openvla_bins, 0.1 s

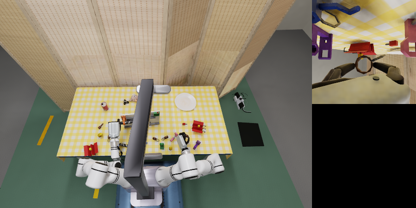R 248 261 1359, 64 -30 71, -71 -59 39, 36, tips -7 71 134, -6 129 141, -14 89 85, -32 88 81, -51 93 79. L -280 149 1285, 24 -28 93, -9 -96 -27, 22, tips 13 73 133, 16 119 139, 20 86 84, 37 87 77, 56 94 73. Camera 1365, 1 -53 -85

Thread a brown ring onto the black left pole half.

119 124 120 131 126 114 0 128 128 128 128 128 128 128 128 128 128 128 128 128 128 128 128 128 128 128 128 128 0 128 128 128 128 128 128 128 128 128 128 128 128 128 128 128
